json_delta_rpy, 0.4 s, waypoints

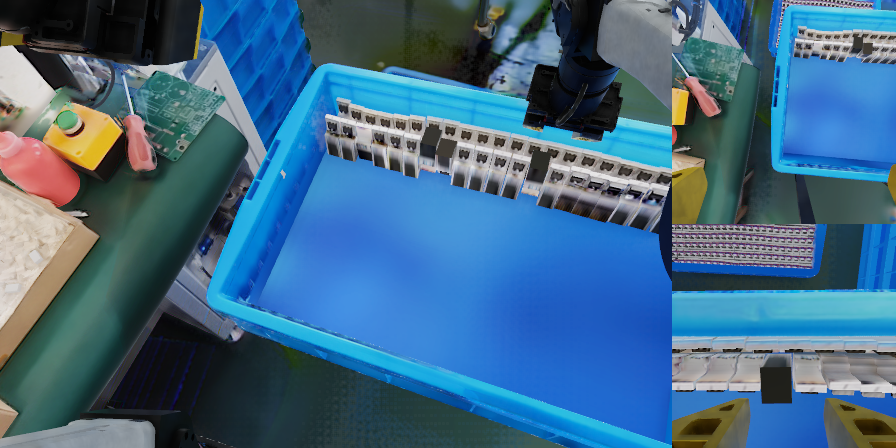R 525 -71 152, 22 -1 -98, -8 -100 -1, 37. L 280 281 501, 47 1 -88, 2 -100 0, 94. Camera 56 14 745, 40 25 -88, 28 -95 -14

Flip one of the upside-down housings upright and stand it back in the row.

{"right": {"position": {"x": -2.8, "y": 5.7, "z": -20.5}, "rotation": {"roll": -0.7, "pitch": 1.6, "yaw": 0.0}, "grip": 0.39}}
